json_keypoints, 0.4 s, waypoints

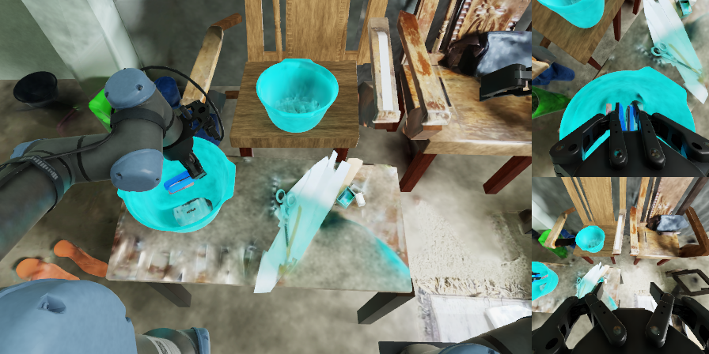R 379 -360 443, 50 2 -87, 1 -100 -1, 87. L 441 181 131, 10 -17 -98, -85 -53 1, 28. Camera 2 -11 847, 50 3 -86, 2 -100 -3
{"right": {"points": [318.9, -362.2, 546.4, 378.7, -306.6, 443.3, 379.4, -414.0, 441.8]}, "left": {"points": [428.9, 202.0, 248.8, 420.8, 168.4, 131.4, 461.2, 193.7, 131.1]}}

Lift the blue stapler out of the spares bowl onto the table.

{"left": {"points": [402.3, 123.4, 314.7, 406.4, 97.2, 197.2, 423.4, 107.9, 197.1]}}
